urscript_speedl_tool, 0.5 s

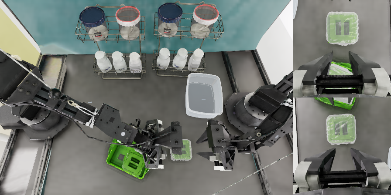R 182 590 99, -59 81 1, 3 1 100, 30. L 60 599 103, 54 84 1, -2 2 -100, 33. Camera 701, -1 89 45, 100 1 0

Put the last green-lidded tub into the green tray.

speedl(in_tool([-0.002, 0.001, 0.000, 0.00, 0.00, 0.00]), a=5) # right
rq_move(138) # right
speedl(in_tool([0.000, 0.001, -0.001, 0.00, 0.00, 0.00]), a=5) # left
rq_move(125) # left
